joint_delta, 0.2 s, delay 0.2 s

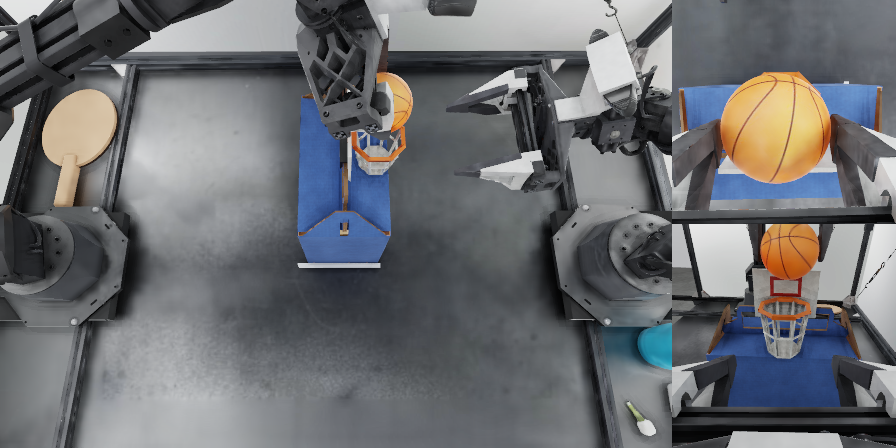R joints -52 -27 62 -78 -54 53, 121 -153 240, -4 98 -19, 100 4 1, 80. L joints 16 19 -37 -6 85 15, 122 -46 316, 0 -41 -91, -100 -1 0, 63. Camera -127 0 688, 29 1 -96, 0 -100 -1

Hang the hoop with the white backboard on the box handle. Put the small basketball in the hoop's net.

R500500500500500500501 L488558463524560490485
